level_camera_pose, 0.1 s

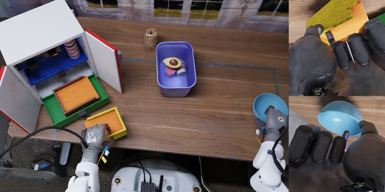R 502 1019 408, 11 92 37, -78 31 -54, 30, tips -55 -143 235, -52 -179 234, -22 -139 132, -6 -145 127, 10 -152 120. L -135 1013 325, 26 94 23, -47 -8 88, 6, tips -47 160 218, -47 174 219, -24 151 121, -4 154 117, 18 153 117. Camera 1118, 0 90 45, 100 0 0
R626755352511592537422531446030t500500500i500500500m500500500r500500500l500500500 L466753331526594523453492588006t500500500i500500500m500500500r500500500l500500500

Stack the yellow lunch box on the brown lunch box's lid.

R626755352511592537422531446032 L462741338526593527447490585000
